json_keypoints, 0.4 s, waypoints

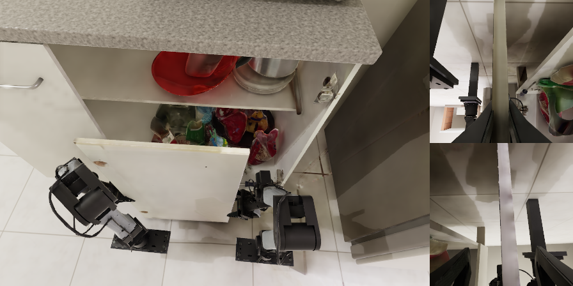R 153 -97 46, -4 71 -71, -100 -4 1, 59. L 132 283 117, 3 -68 -73, 100 4 0, 12. Camera -129 -43 1022, 51 3 -86, 9 -100 2
{"right": {"points": [157.9, -181.6, 130.5, 192.4, -95.1, 45.0, 113.3, -98.7, 46.2]}, "left": {"points": [128.1, 365.3, 204.1, 147.8, 283.9, 116.6, 115.4, 282.5, 116.6]}}

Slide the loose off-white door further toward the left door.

{"right": {"points": [155.7, -181.2, 133.0, 192.3, -90.2, 53.1, 113.1, -99.7, 46.1]}, "left": {"points": [142.1, 429.1, 221.9, 156.2, 345.2, 136.6, 136.2, 344.2, 136.6]}}
